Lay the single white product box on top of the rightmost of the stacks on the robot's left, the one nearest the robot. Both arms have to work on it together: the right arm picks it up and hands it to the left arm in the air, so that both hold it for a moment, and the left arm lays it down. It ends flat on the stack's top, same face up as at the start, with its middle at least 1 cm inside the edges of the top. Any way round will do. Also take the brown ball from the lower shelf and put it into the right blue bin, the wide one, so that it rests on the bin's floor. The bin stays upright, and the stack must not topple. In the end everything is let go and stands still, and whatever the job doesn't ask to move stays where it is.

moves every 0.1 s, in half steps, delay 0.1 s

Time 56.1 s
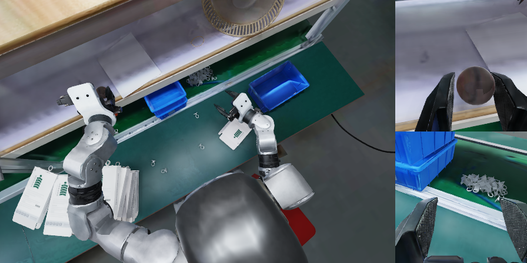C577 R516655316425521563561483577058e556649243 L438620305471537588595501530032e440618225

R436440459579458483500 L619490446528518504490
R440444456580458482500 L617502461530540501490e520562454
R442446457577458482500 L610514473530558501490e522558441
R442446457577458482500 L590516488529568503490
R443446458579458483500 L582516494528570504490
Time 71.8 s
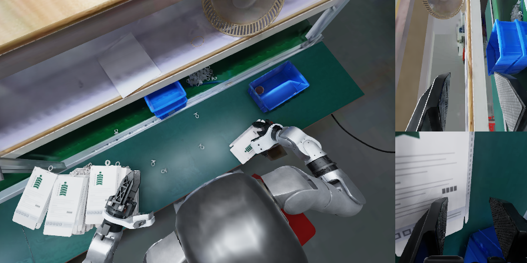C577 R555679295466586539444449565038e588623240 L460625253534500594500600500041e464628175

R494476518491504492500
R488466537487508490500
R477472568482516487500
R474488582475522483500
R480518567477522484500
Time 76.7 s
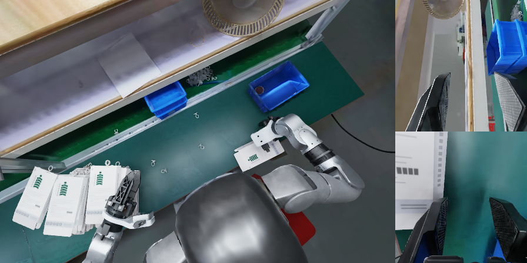C577 R563678294488598517448479583039e588620241 L460625253534500594500600500041e464628175

R496456435540486530500
R497466408551480539500
R492464414560474539500
R492470405561472542500
R497478390555472541500
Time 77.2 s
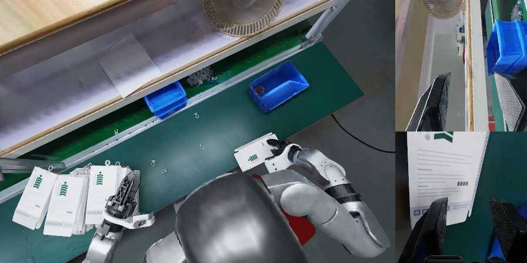C577 R566673275467585542451447569039e585612220 L460625253534500594500600500041e464628175

R496518415553474544500
R497558438549478547500
R496572467539484541500
R500564472526490531500
R502536480513496517500
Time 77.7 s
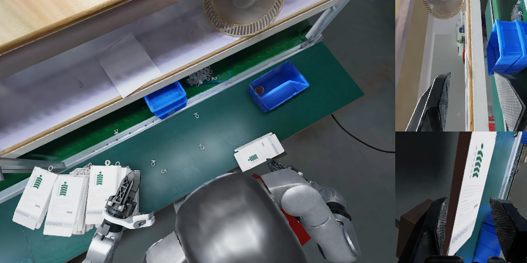C577 R564682262436547561467411533039e579620215 L460625253534500594500600500041e464628175

R502514485505498507500e509508517
R500498493e509492505
R497494498
R498494499
R498494499
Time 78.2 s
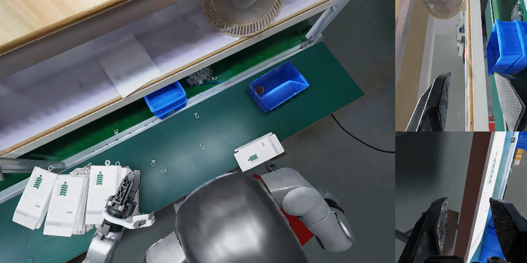C577 R565684261435544561469410531039e579624219 L460625253534500594500600500041e464628175

R500496500
hold
hold
hold
hold
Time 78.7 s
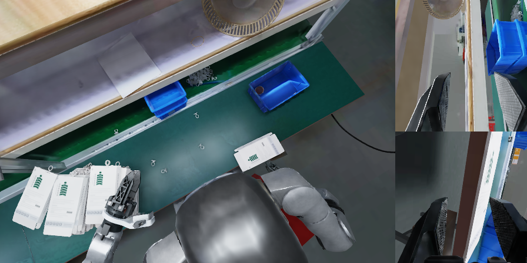C577 R565684261434543562470410530039e579624219 L460625253534500594500600500041e464628175

hold
R492498507509500508500
R482496515518500517500
R474496522524500526500
R470498520525500528500
R472500516522500526500e497536542
R474500513521498524500e496532544
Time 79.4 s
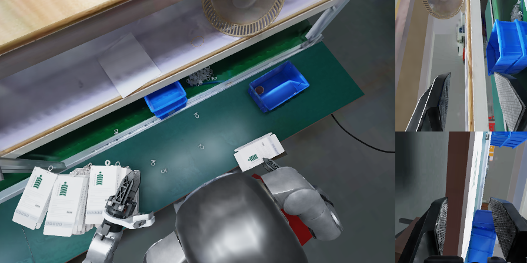C577 R560683266429522567485402516039e578630223 L460625253534500594500600500041e464628175

R486498508513500514500
R491502499505500507500
R497500498501500503461
R496502500500500500461
R495500501500498500475
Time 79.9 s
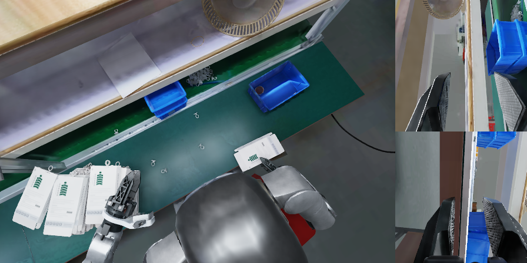C577 R558682267428511569493401508016e578633228 L460625253534500594500600500041e464628175

R495504501498498499493
R497508498497498498494
R498508499498498499494
R497506501
R497504501
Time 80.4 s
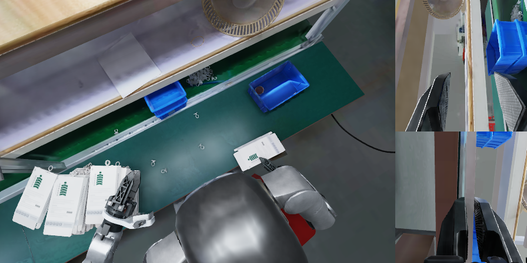C577 R558682267428509569495400507007e578633227 L460625253534500594500600500041e464628175

R497504501
R497504501
R500504500
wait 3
R493478505498500496494
R488452509494500494494
R469416526494498494494
R452388544498496499494
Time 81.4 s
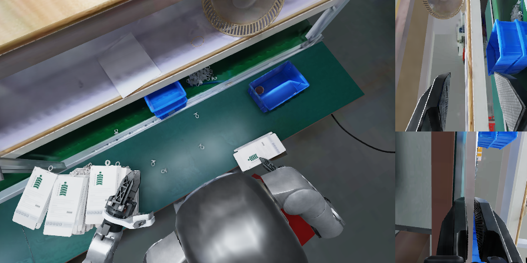C577 R557679266429517568488402513007e579629224 L460625253534500594500600500041e464628175

R423382569506494506494
R406390582511490509494e516468500
R399400583508490509494e516490516
R402404577507490508494
R397402574507492511494
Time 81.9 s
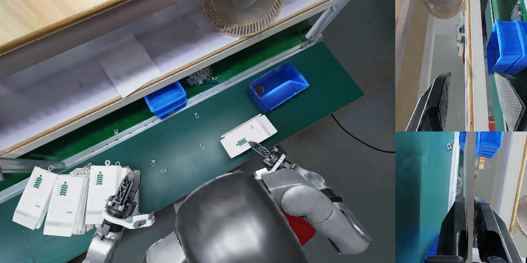C577 R541660280425520563485402514007e583619221 L460625253534500594500600500041e464628175

R398402573508490509494
R391406553507486511494
R383408534505480512494
R374416501505474515494
R371422479504470516494
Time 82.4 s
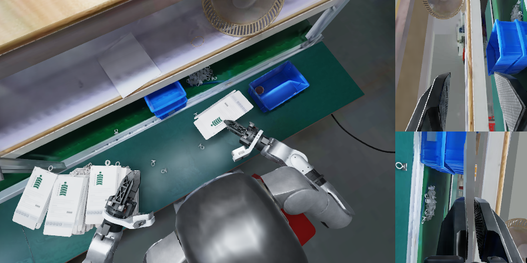C577 R517644293418516555487401509007e582629232 L460625253534500594500600500041e464628175

R374432455504466516494
R375438441506464517494
R378444432506464517494e417564547
R382444429506464517494e405560544
R405452440506470513494
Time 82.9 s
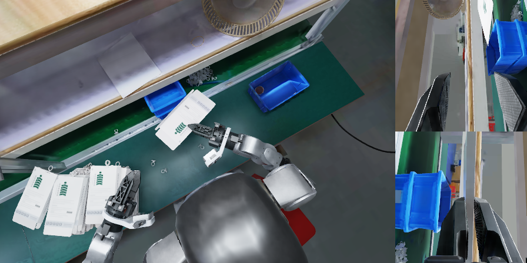C577 R487631283405506531495400505007e570643246 L460625253534500594500600500041e464628175

R428464454506476510494
R462476474504486509494
R483478486504492509494
R495478493505496507494
R497474494504498509494
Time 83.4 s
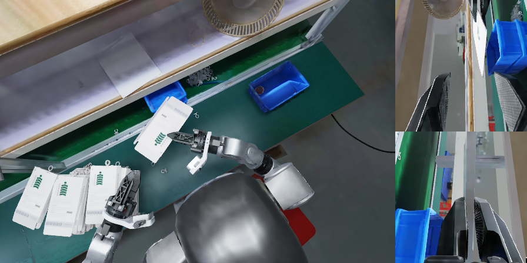C577 R478630278402506521495400504007e560648250 L460625253534500594500600500041e464628175

R497474494506498510494
R497472494505498512494
R498476496504498509494
R498484496503498506494
R499492497
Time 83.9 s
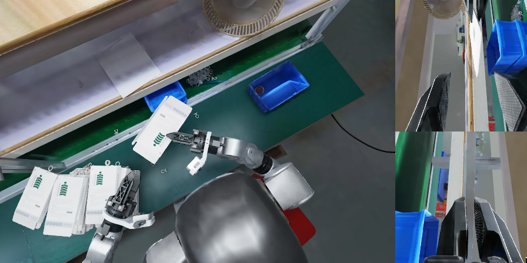C577 R478628277402502520498400501007e560648251 L460625253534500594500600500041e464628175

hold
hold
hold
hold
L518506517500498500500
L534510533500494500500
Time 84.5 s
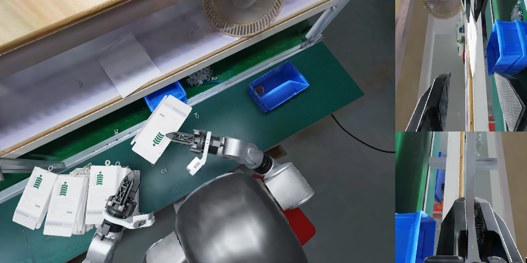C577 R478627277402501520499400501007e560648251 L460625253534500594500600500041e464629175

L542512547
L540510551500496500500
L532508553
L526506552
L522504550
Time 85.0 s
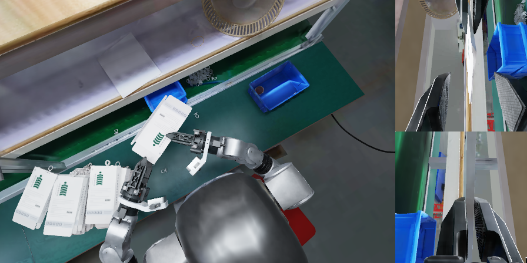C577 R478627277402501520499400501007e560648251 L468627264531499595500600501041e466636179

L520504546
L515504530
L510504515
L507502504499502502460
L505500503499502502460
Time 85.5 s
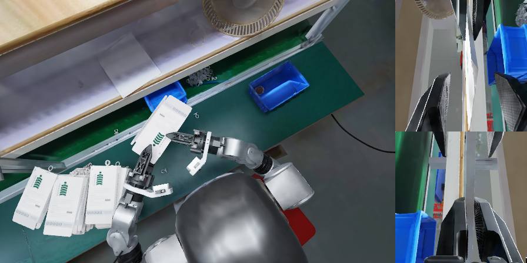C577 R478627277402501520499400501007e560648251 L469627270530500595501600500034e465639184

L506498501499502502474
L506500501500502500494
L504500500500502500495
L504500500500502500495
hold
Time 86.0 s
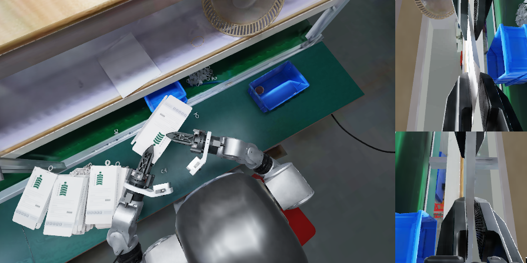C577 R478627277402501521499400502007e560648251 L469627270530500595501600500006e464639184

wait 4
R498498499500500500526
R498498499500500500526
R500500500500500500519
L495498501
L495498501
L495498501
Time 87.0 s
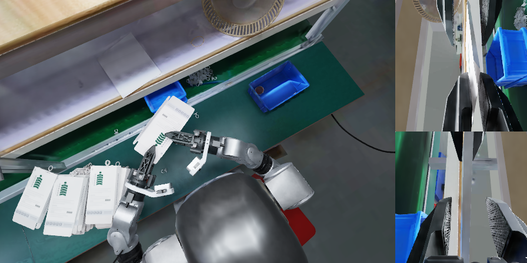C577 R478627277402501520499400501031e560648251 L471627270532501595500600499006e464639185

hold
R521500500
R539500500
R565496496 L482500478500488500495
R576492496 L466502455500478500495
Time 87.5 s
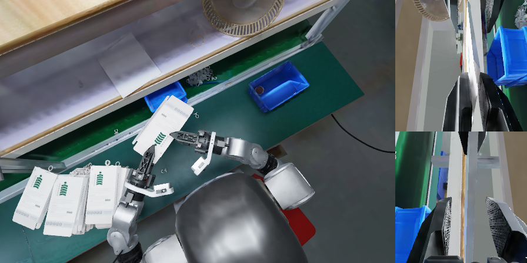C577 R482628277402503521498400502031e565646249 L470627270530500595500600500006e466638183

R569488496 L444500421502462501495
R555486497 L429496399502454504495
R531486499e517486478 L421496385503448506495
R514492499e500500484 L417498383502448508495
R503494499 L420510378501448505495
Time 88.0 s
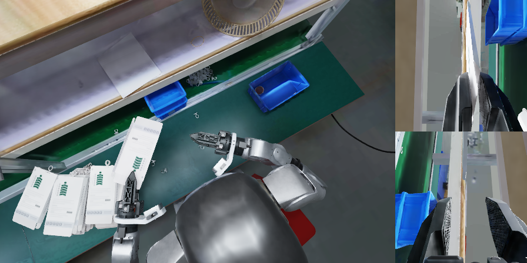C577 R494626277402500521500400501031e577638244 L454628248494499600501600501006e483631171

R503504499 L427520375498450503495
R502504501 L435532372497452501495
L438540372497454501495
L457546406497466501495
L474552437496478500495
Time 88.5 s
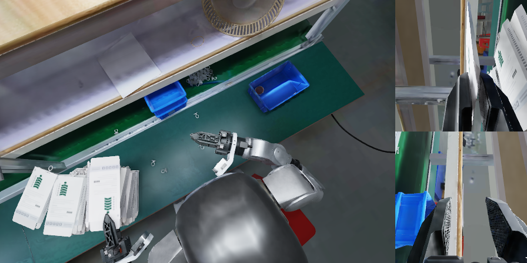C577 R494626276402500520500400501031e576639243 L440633225462497593499600503006e495627169

Re491508492 L490536469496490500495
Re491508492 L497522482495496497495
L502506489
L500502493
L500502493
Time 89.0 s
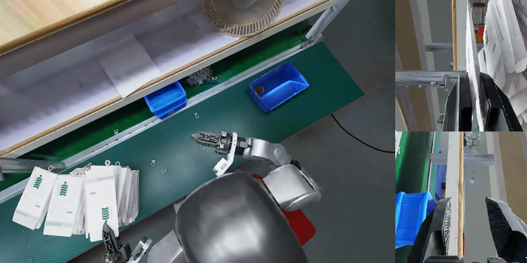C577 R494627277402501520500400501031e575640242 L438639220457498590499600502006e496630171

L500502493
L501502494
L500500496
hold
hold
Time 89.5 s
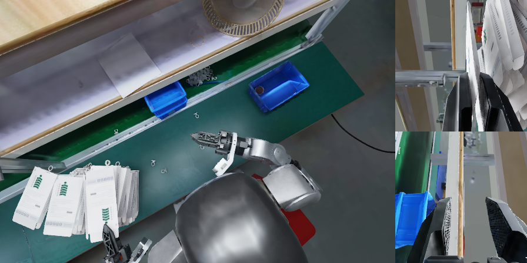C577 R494627277402501520500400501031e575640242 L438639219456499590500600501006e496629171

hold
hold
L505514496
L508528491
L508536491
L506532494
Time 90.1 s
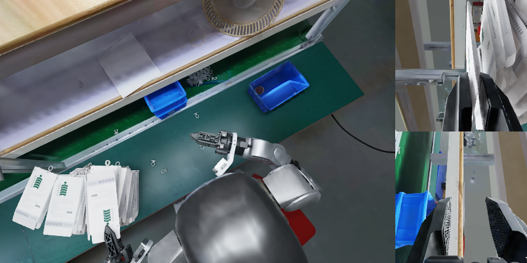C577 R494627277402501520500400501031e575640242 L439641218456498590499600502006e496630172

L504528498
L502524501
L502516501
L501510503
L501506503500500500515
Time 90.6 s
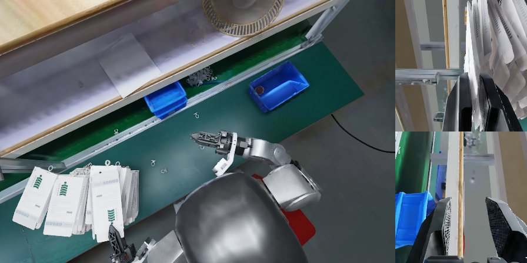C577 R494627277402501520500400501031e575640242 L439646217456499590500600501006e496632173

L501504503500500500515
L501502503500500500511
hold
hold
hold
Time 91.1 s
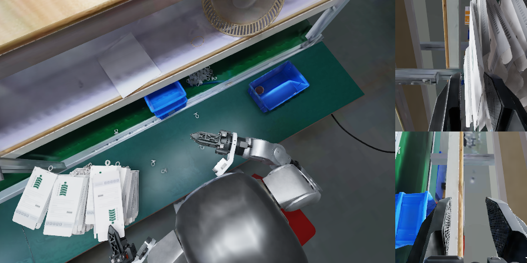C577 R494627277402501520500400501031e575640242 L439646217456499590500600501020e496632173

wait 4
L507500483
L516498465
L527498442
L532498428
L530498436e508454474
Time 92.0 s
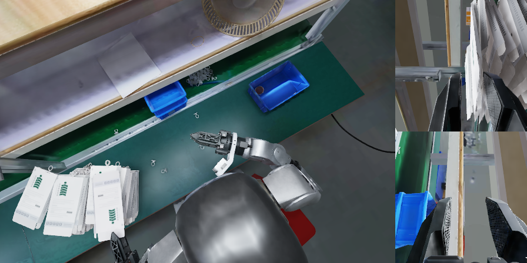C577 R494627277402501520500400501031e575640242 L443645210456498590499600502020e498630172

L524500447e505454475
L513500470
L505504487
L501502494
L501502494
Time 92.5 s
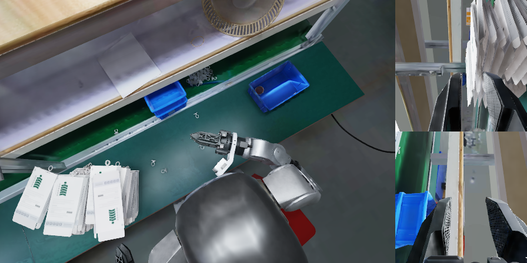C577 R494627277402501520500400501031e575640242 L446645204457498590499600502020e498624169

L501502494
L501502494
L500502496
hold
hold
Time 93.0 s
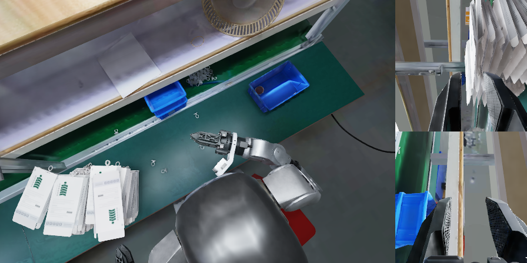C577 R494627277402501520500400501031e575640242 L446645203456499590499600501020e498624168

hold
hold
hold
hold
hold
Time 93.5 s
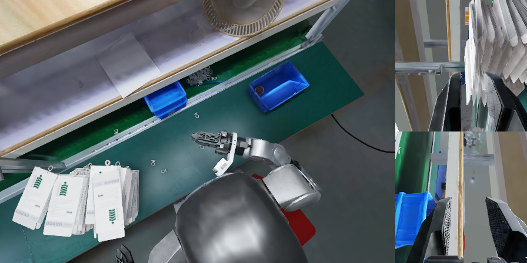C577 R494627277402501520500400501031e575640242 L446645203456499590499600501020e498624168

hold
hold
hold
hold
hold
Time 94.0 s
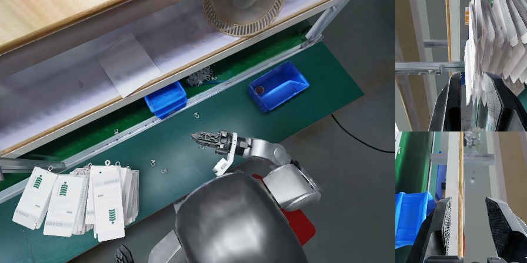C577 R494627277402501520500400501031e575640242 L446645203456499590499600501020e498624168

hold
